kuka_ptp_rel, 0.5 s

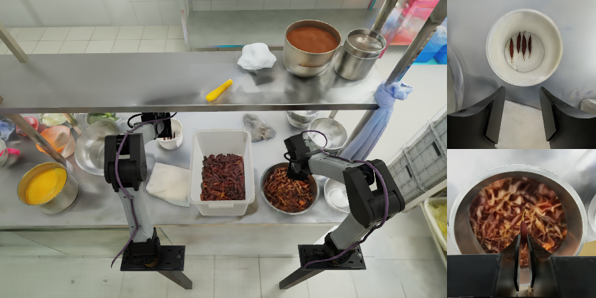R joints 20 95 47 -21 16 33, 302 -220 135, 42 -14 -90, -28 -96 2, 9. L joints 3 120 78 -5 0 0, 513 326 156, 68 3 -74, 4 -100 0, 50. Camera -171 48 1087, 54 1 -84, 0 -100 -2

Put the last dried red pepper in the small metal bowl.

R: PTP_REL {A1 -9.25, A2 -12.59, A3 -12.74, A4 5.49, A5 -6.89, A6 -22.44}
R: GRIP(7.7)
L: PTP_REL {A1 0.24, A2 -0.76, A3 -0.75, A4 0.31, A5 0.13, A6 -0.09}
